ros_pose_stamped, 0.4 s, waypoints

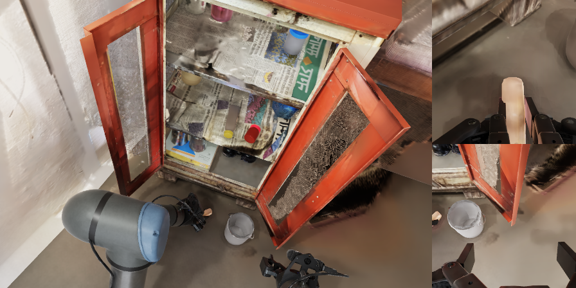R 315 -227 344, 62 -1 -79, -1 -100 0, 87. L 491 45 24, 50 -50 -71, -71 -71 0, 22. Camera 13 10 1254, 55 7 -83, 31 -94 13
right_pose: {position: {x: 0.3153, y: -0.2267, z: 0.3444}, orientation: {x: 0.945, y: -0.005, z: 0.327, w: 0.003}}
right_gripper: {position: 0.0867}
left_pose: {position: {x: 0.4907, y: 0.0452, z: 0.0237}, orientation: {x: 0.854, y: -0.354, z: 0.351, w: 0.147}}
left_gripper: {position: 0.0218}

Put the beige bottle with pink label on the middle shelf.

right_gripper: {position: 0.0876}
left_pose: {position: {x: 0.4881, y: 0.0457, z: 0.1621}, orientation: {x: 0.881, y: -0.272, z: 0.369, w: 0.116}}
left_gripper: {position: 0.0005}
